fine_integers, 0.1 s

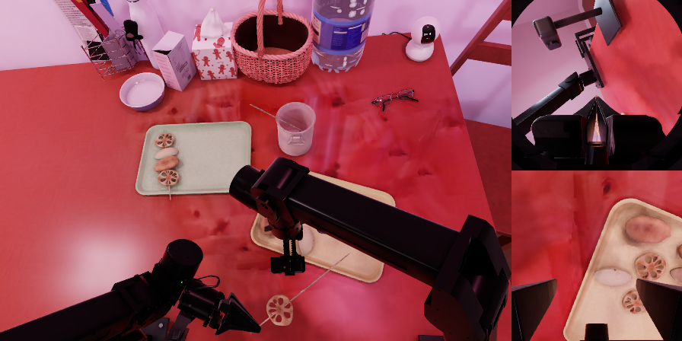R 214 7 105, 0 -4 -100, 100 7 0, 85. L 50 62 102, -33 -89 -30, 39 17 -91, 1. Camera 2 -4 778, 48 11 -87, 7 -99 -9
21373,699,10546,21245,22722,-510,8547,4993,6162,10183,-8197,-23762,18363,134

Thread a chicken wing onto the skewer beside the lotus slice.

25779,456,7737,23022,21332,-169,8622,4983,6169,10170,-8221,-23754,18375,0
